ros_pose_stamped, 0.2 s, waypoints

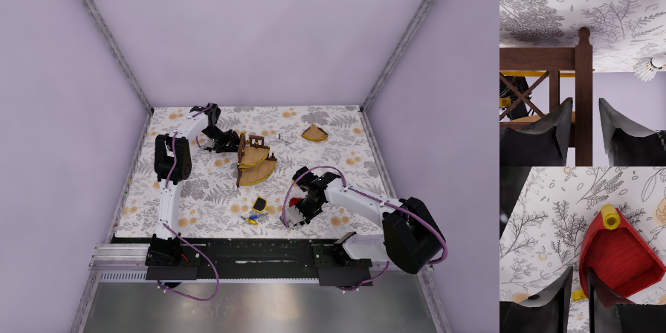R 150 -193 28, -16 20 -97, 82 58 -2, 17. L 430 66 83, -13 -63 -77, 98 -21 0, 29. Camera -121 10 858, 51 2 -86, 1 -100 -2
right_pose: {position: {x: 0.1495, y: -0.1926, z: 0.0284}, orientation: {x: -0.457, y: -0.880, z: -0.053, w: 0.119}}
right_gripper: {position: 0.0165}
left_pose: {position: {x: 0.4303, y: 0.0659, z: 0.0834}, orientation: {x: 0.730, y: 0.593, z: -0.265, w: 0.213}}
left_gripper: {position: 0.0293}

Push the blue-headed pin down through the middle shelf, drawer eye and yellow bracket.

right_pose: {position: {x: 0.1486, y: -0.1972, z: 0.0510}, orientation: {x: -0.460, y: -0.877, z: -0.060, w: 0.126}}
right_gripper: {position: 0.0256}
left_pose: {position: {x: 0.4328, y: 0.0847, z: 0.0869}, orientation: {x: 0.727, y: 0.598, z: -0.263, w: 0.211}}
left_gripper: {position: 0.0289}
